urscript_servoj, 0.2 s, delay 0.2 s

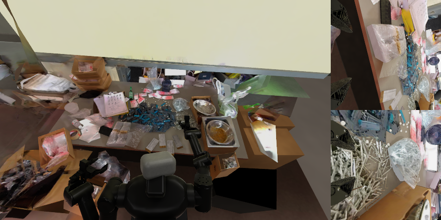R joints -48 -17 30 -52 -39 31 -13, 750 -251 35, 81 -1 -59, -1 -100 0, 58. L joints 32 9 60 -141 2 46 -77, 275 438 164, 76 -32 -57, -40 -92 0, 92. Camera -102 -27 1261, 64 -2 -77, 0 -100 2
servoj([-0.8344, -0.2904, 0.5159, -0.9043, -0.6886, 0.5436, -0.2192]) # right
rq_move(95) # right
servoj([0.5606, 0.1520, 1.0503, -2.4590, 0.0293, 0.8024, -1.3398]) # left
rq_move(0) # left

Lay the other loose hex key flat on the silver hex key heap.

servoj([-0.8437, -0.2776, 0.5265, -0.8522, -0.6747, 0.5116, -0.1908]) # right
rq_move(61) # right
